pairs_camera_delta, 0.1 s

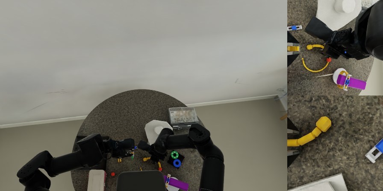R 77 422 1333, -3 51 86, 48 -75 46, 29. L -76 318 1127, 55 38 75, 4 88 -48, 9. Camera 1388, 1 -48 -88

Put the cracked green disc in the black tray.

R: position x=-2 y=-2 z=-2 rotation rx=+0.1 ry=-0.1 rz=+0.1 grip=+1 | L: position x=+0 y=+0 z=+0 rotation rx=-0.1 ry=-0.1 rz=-0.1 grip=-9
